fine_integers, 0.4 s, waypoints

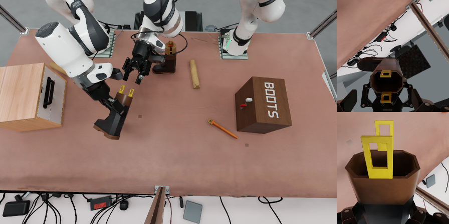R 640 -185 333, 38 33 -87, 44 76 48, 75. L 512 -137 375, 89 -33 -31, 45 76 47, 89. Camera 836 32 936, -32 -1 -95, -2 100 0
63953,-18512,33317,7827,26802,6249,7537,51193,-13677,37516,7978,17055,1085,8880

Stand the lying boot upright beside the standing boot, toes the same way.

63856,-18559,33237,7848,26824,6202,3557,52992,-14339,36889,7975,17068,1074,8848
